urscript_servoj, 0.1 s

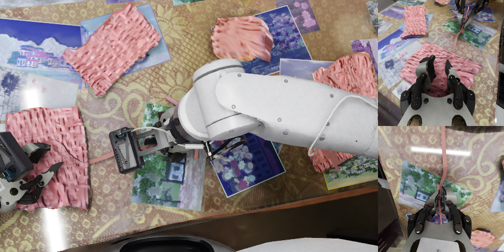R joints -24 -78 -2 -84 -36 -28 62, 303 87 20, -9 29 -95, 96 26 -1, 4. L joints 114 -33 -77 -94 72 -30 28, 275 272 38, 53 -74 -40, -81 -58 0, 21. Camera 150 189 865, 21 -19 -96, -4 -98 18
servoj([-0.4146, -1.3610, -0.0378, -1.4739, -0.6338, -0.4830, 1.0886]) # right
rq_move(246) # right
servoj([1.9955, -0.5684, -1.3410, -1.6329, 1.2591, -0.5151, 0.4954]) # left
rq_move(210) # left

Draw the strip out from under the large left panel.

servoj([-0.4193, -1.2516, -0.0087, -1.5458, -0.6439, -0.5176, 1.0889]) # right
rq_move(255) # right
servoj([2.0009, -0.5679, -1.3384, -1.6320, 1.2602, -0.5120, 0.4883]) # left
rq_move(209) # left
